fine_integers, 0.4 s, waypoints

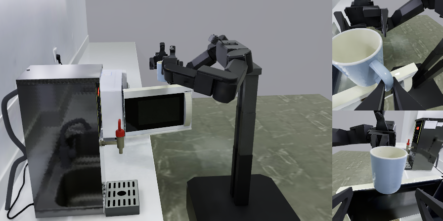R 485 64 353, -3 100 -9, 100 3 0, 99. L 449 203 358, -17 -88 -44, -98 18 2, 11. Base. Camera 643 1984 808, -8 -94 -34, -100 9 0
48463,6413,35302,-12499,-12870,-11416,9852,44858,20256,35775,13757,-16351,8340,1145,0,0,0

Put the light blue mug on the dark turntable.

48487,6421,35279,-12494,-12871,-11416,10000,44649,20055,36129,13596,-16365,8380,0,-1,0,5
